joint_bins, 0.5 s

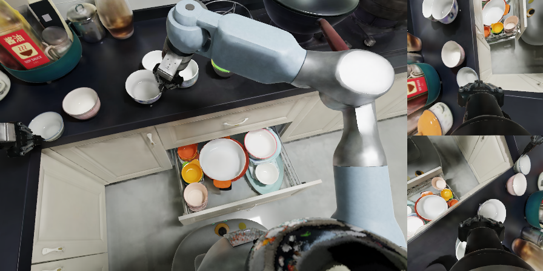R joints -125 -80 113 65 21 1 -71, 592 122 807, 23 33 -92, 52 75 40, 3. L joints 65 21 -44 -87 -21 -3 71, 497 503 800, 40 -4 -91, -91 10 -41, 3. Camera 117 89 1379, 43 -10 -90, -24 -97 0

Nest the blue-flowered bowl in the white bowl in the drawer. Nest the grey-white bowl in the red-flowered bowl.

137 124 133 116 134 133 114 0 126 150 120 149 105 119 146 0
